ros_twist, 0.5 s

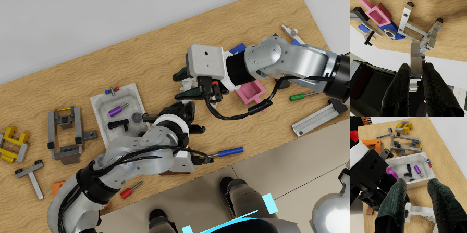R 310 -24 235, 24 80 -55, 96 -29 0, 24. L 288 -27 174, 47 -53 -70, 43 83 -35, 11. Camera 85 78 951, 24 -10 -97, -38 -92 0

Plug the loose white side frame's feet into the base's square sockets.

right_twist: {linear: {x: 0.028, y: -0.032, z: 0.019}, angular: {x: 0.34, y: 0.29, z: -0.53}}
right_gripper: {position: 0.024}
left_twist: {linear: {x: 0.012, y: -0.102, z: -0.059}, angular: {x: 0.52, y: -0.04, z: -0.37}}
left_gripper: {position: 0.000}
